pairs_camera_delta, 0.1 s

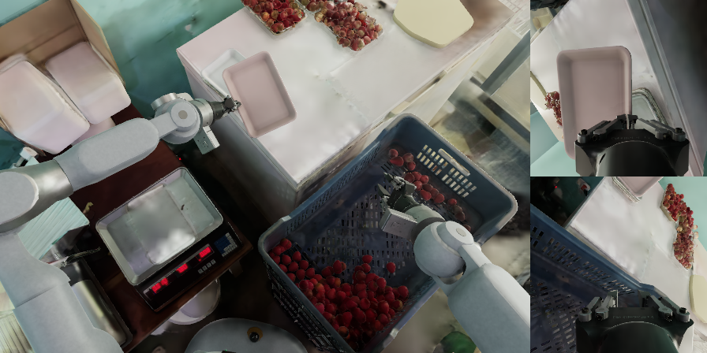R 289 10 960, -9 -43 90, 34 -86 -37, 30. L -73 -201 1095, 41 -28 87, -80 35 49, 3. Camera 1283, 0 -36 -93

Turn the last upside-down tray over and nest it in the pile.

R: position x=+0 y=+0 z=+0 grip=+1 | L: position x=-13 y=-18 z=+20 rotation rx=-5.6 ry=-1.4 rz=-5.0 grip=-2
